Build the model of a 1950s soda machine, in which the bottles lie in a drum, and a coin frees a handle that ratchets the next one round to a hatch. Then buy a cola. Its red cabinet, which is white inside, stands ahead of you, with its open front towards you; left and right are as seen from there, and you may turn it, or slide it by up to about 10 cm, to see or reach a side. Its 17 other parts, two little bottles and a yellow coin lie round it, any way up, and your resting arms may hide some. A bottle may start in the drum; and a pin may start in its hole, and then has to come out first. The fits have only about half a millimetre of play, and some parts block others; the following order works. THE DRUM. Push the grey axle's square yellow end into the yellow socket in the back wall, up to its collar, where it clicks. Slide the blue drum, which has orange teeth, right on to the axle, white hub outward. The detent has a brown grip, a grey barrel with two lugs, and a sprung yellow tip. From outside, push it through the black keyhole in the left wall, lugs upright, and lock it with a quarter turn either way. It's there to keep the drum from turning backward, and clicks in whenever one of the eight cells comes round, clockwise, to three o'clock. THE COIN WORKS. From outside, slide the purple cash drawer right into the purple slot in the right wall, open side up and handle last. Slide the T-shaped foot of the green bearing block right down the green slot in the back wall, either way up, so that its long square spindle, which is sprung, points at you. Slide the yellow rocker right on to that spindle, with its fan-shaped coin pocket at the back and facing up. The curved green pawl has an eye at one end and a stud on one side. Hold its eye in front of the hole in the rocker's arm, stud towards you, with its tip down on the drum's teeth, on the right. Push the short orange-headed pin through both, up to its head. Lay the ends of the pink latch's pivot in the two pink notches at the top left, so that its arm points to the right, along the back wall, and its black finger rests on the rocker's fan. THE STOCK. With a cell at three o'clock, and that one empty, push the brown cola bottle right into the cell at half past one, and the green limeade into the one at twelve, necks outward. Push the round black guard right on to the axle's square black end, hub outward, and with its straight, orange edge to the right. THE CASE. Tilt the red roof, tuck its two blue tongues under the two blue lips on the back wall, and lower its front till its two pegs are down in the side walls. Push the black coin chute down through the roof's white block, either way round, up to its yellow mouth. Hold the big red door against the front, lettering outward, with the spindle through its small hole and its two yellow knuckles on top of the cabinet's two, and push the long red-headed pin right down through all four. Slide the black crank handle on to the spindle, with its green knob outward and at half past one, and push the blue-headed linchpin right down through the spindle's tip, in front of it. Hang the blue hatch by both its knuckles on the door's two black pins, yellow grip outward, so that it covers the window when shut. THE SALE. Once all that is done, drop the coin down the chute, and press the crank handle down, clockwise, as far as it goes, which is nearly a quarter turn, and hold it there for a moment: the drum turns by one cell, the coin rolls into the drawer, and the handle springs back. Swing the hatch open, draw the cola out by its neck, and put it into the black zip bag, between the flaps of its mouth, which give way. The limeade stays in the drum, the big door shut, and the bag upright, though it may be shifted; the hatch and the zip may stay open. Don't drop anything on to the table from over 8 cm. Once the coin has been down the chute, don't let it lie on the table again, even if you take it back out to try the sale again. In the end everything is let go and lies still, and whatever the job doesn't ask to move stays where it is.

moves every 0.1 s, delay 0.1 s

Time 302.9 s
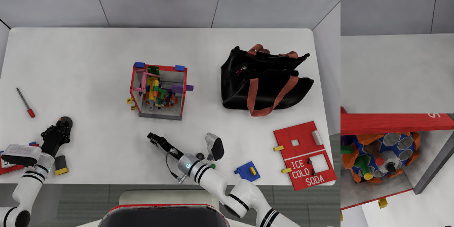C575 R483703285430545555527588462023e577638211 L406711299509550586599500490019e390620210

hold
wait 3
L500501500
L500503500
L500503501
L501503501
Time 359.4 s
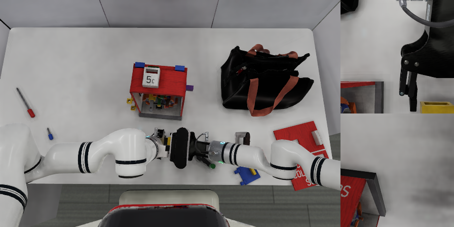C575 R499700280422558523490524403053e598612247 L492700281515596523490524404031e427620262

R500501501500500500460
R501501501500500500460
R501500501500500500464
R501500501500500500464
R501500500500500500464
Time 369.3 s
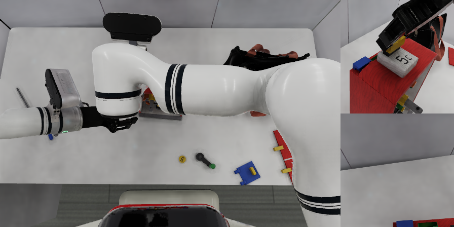C575 R487648322505587550600500490038e532561272 L472660294572565525548479414042e385610229

R500505499
R500504500e502508503
R500504500e502508503
R500504499
hold
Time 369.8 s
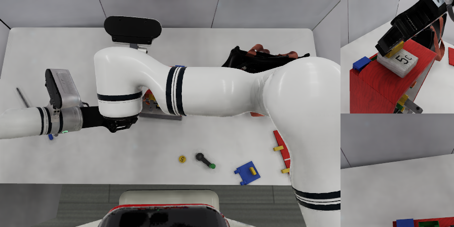C575 R487650322505587550600500490038e532563273 L472660294572565525548479414042e385610229

hold
hold
hold
R500501499500500500514
R500501499500500500514
R500500500500500500510
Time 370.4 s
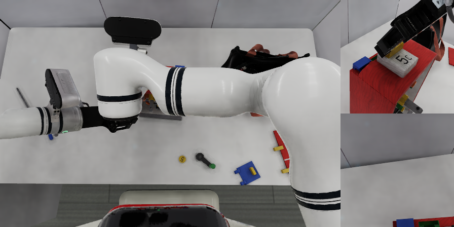C575 R487650322505587550600500490045e532563273 L472660294572565525548479414042e385610229

hold
hold
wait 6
R500494497
R500488493
R502485490
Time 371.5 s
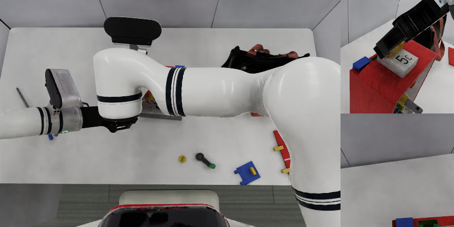C575 R487649321505587550600500490051e533562273 L472660294572565525548479414042e385610229

R506485489
R518490487498499500500
R529494486497498499500
R527497490497499499500
R527500491497499500495
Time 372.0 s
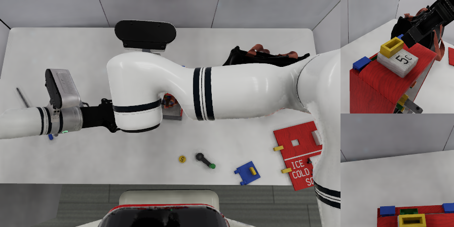C575 R493644315505588548600499492051e539557273 L472660294572565525548479414042e385610229

R530502488497498500495
R533503488497499500500
R532502488497499500500e536502501
R533503488496498500500e537503500
R534504489497498500500
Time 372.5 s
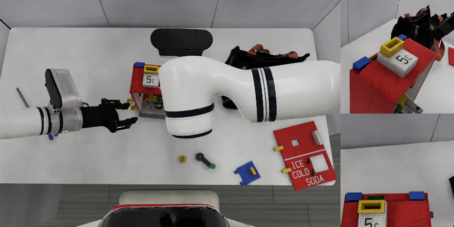C575 R509646308504591542600498496047e556556274 L472660294572565525548479414042e385610229

R534503489497499500493
R533503488497499500493
R532504488497499500500
R532505488497498500500
R533505488496498500500
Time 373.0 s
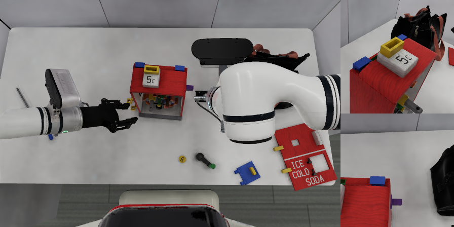C575 R524648303503593537600497499041e571555272 L472660294572565525548479414042e385610229

R533505488496499500500
R533505488497499500494
R533506487497499500494
R533506488497499500500
R533506488497499501495e530502476
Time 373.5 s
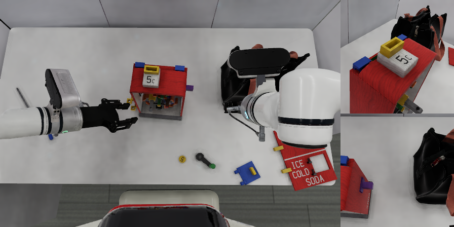C575 R542651296502595531600496504035e589554262 L472660294572565525548479414042e385610229

R534507487497499501500e529502473
R534508487497500500500
R533508487497500500500
R533509487497499500500
R534510487496500500500
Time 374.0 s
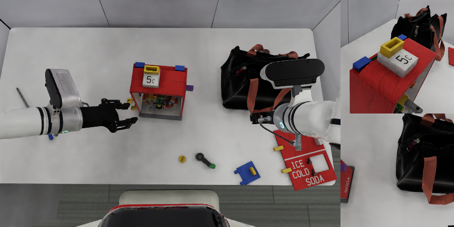C575 R558655290501597526600497509031e601554249 L472660294572565525548479414042e385610229

R534510487496500500494
R534510488497500500494
R534510487497500500500
R534510487497500500500
R534511488497500500500
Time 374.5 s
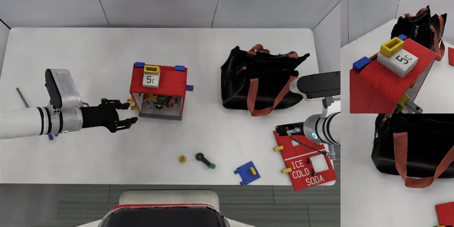C575 R574661283500598520599498513026e607551236 L472660294572565525548479414042e385610229

R534512488497500500500
R534512487497500500500
R534512487497500500500
R534513487496500500500
R520508492
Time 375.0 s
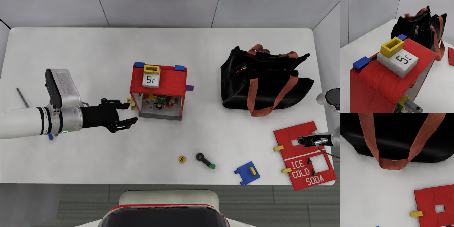C575 R591667277499599514598498518026e609550229 L472660294572565525548479414042e385610229

R519508492498501501500
R525511491498499501500
R534514487497501500500
R519509491e505509494
R519509492498500500500e506511494
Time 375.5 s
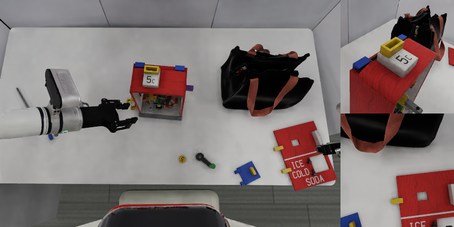C575 R604672272499600510598499519026e611553226 L472660294572565525548479414042e385610229

R525512490497498501500
R532516484496500501500
R518510491
R518510491497501500500
R522511491497498500500
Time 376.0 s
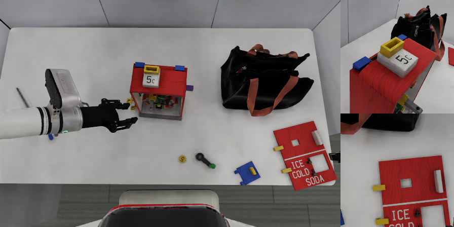C575 R615677267498600505598501521026e613558224 L472660294572565525548479414042e385610229

R524512489
R517510492498500501500
R511506495
R508505497
R508505496499500501500
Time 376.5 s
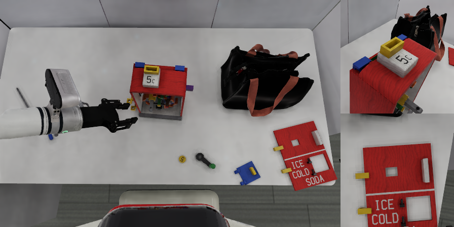C575 R625682264498600502597501523026e615563223 L472660294572565525548479414042e385610229

R508504496
R506503497
R505503497499500500500
R505503497
R505503498
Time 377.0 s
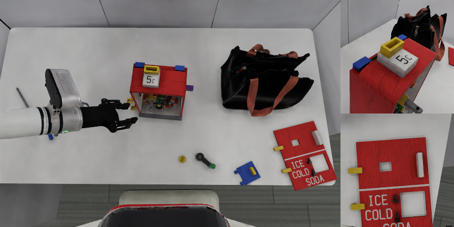C575 R628683262498600501597502523026e615566223 L472660294572565525548479414042e385610229

R506503498499499500500
R503502498
hold
hold
hold
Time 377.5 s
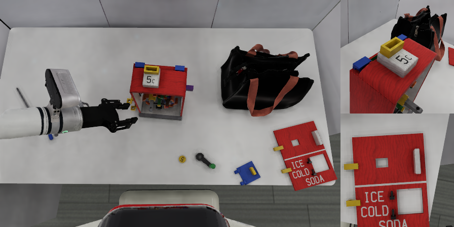C575 R630684261498600500597502524026e616568224 L472660294572565525548479414042e385610229

hold
R497511510
R495522520
R492526523
R491526523
R491527523
R491525521
